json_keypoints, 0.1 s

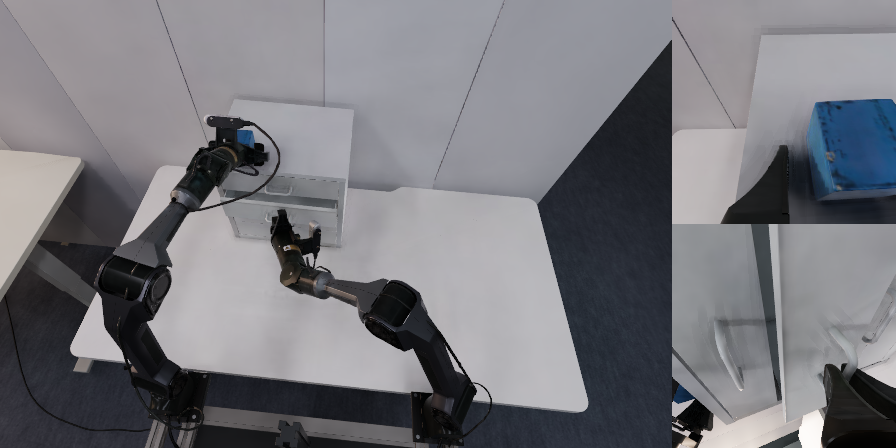R 408 127 214, 87 39 -30, -34 2 -94, 6. L 531 218 356, 83 -1 -56, -1 -100 0, 82. Camera -133 -50 1034, 56 2 -83, 7 -100 2
{"right": {"points": [303.9, 80.2, 250.1, 412.6, 126.9, 226.0, 403.8, 127.4, 201.4]}, "left": {"points": [432.1, 219.7, 424.1, 530.5, 167.4, 356.5, 531.8, 269.1, 356.2]}}

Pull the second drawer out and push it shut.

{"right": {"points": [342.1, 78.3, 252.1, 449.0, 126.3, 224.2, 442.1, 126.6, 205.4]}, "left": {"points": [435.3, 219.9, 401.9, 529.0, 169.1, 326.8, 528.4, 271.5, 326.5]}}
